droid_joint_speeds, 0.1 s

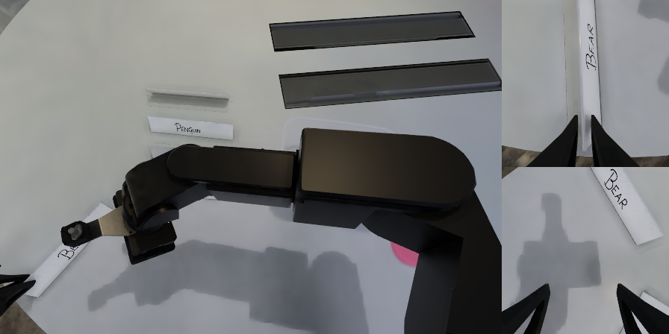R joints -85 -2 95 -79 -82 33 56, 342 191 81, -19 41 -89, 91 41 0, 69. L joints 88 -103 -112 119 67 -17 -37, 265 400 40, 43 -26 -86, -62 -78 -6, 13. Camera 271 2 562, 39 -2 -92, -1 -100 2

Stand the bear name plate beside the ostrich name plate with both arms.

[0.00, 0.00, 0.00, 0.00, 0.00, 0.00, 0.00, 0.30, 0.02, -0.02, 0.06, 0.03, 0.06, -0.02, -0.09, 1.00]
